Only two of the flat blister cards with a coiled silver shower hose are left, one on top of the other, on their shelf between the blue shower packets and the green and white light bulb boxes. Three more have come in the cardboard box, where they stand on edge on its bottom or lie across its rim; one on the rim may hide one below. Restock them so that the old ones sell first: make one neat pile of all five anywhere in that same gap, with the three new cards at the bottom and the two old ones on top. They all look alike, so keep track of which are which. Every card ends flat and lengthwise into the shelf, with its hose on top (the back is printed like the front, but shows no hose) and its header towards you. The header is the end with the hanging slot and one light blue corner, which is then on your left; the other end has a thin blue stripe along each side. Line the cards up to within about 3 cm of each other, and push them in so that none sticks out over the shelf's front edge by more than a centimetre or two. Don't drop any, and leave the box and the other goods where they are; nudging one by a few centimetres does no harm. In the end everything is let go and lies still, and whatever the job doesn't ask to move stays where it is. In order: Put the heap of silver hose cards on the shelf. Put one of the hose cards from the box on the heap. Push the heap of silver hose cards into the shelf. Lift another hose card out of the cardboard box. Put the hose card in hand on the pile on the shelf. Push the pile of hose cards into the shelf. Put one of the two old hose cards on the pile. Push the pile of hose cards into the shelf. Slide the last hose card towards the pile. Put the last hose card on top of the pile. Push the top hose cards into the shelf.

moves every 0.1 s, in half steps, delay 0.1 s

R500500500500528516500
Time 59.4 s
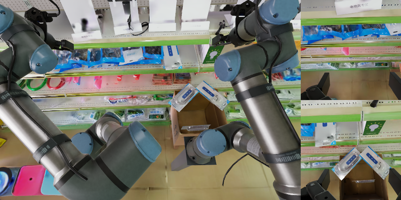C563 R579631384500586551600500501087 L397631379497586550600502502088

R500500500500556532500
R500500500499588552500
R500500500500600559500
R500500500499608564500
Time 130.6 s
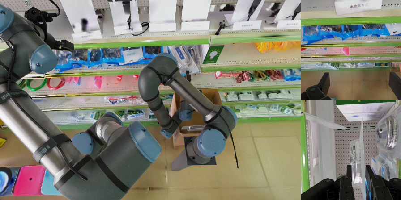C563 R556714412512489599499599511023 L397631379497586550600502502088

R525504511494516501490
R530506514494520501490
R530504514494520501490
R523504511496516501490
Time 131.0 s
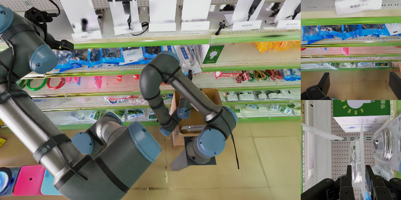C563 R562715414523493597500600507023 L397631379497586550600502502088

R521504511494514501490
R518508513494514501490
R522508513494514501490
R518508513496514499490
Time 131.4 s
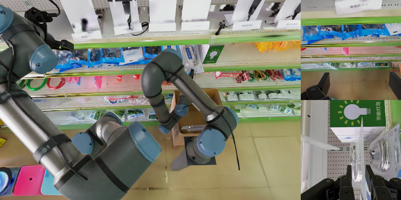C563 R566716416533497594500600503023 L397631379497586550600502502088

R517506510496512499490
R511504508498510500490
R507506507
R501510506
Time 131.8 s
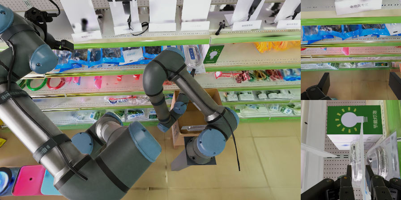C563 R568718418539499592500600501023 L397631379497586550600502502088

R501514506
R499514506
R501510506
R499510504
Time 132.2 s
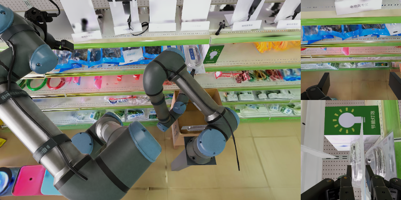C563 R569720419540499592500600501023 L397631379497586550600502502088

R501510504498502500490
R499510504
R499508504
R499506504
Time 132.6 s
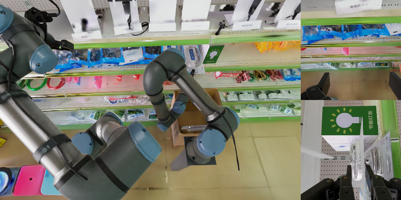C563 R569721420540500591500600500023 L397631379497586550600502502088

R502506502
R502506502
R500506502
R499506504
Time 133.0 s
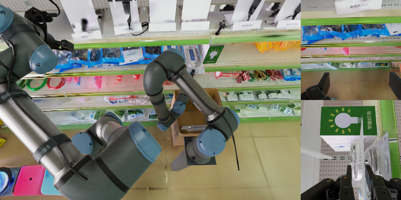C563 R569722420541500591500600500023 L397631379497586550600502502088

R499506504
R499506504
R500506502
R500506502
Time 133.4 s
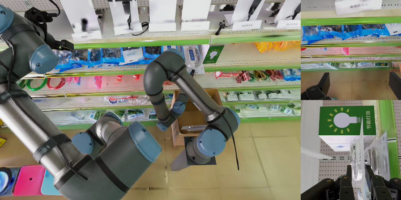C563 R569723420541500591500600500023 L397631379497586550600502502088

R500506502
R499506504
R499504504
hold
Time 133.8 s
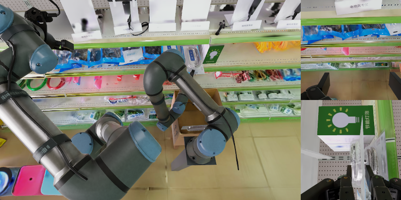C563 R569724421541500591500600500023 L397631379497586550600502502088

hold
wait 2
R500512500
R500524500
R500534500
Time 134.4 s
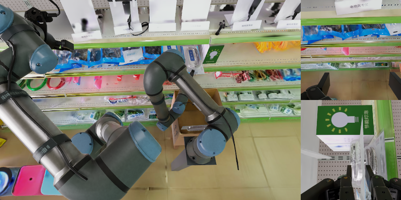C563 R569725421540500591500600500023 L397631379497586550600502502088

R500526500
R500514500500502500523
R500504500500502500523
R500502500500502500523
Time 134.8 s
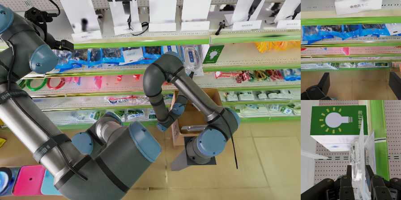C563 R569729421541500591500600500026 L397631379497586550600502502088

R500500500500500500515
hold
hold
hold
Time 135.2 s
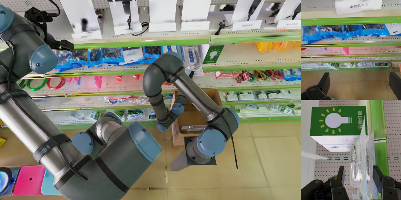C563 R569730421541500591500600500045 L397631379497586550600502502088

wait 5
R512500500
R524500499
R534500501
R528500502
R517500512
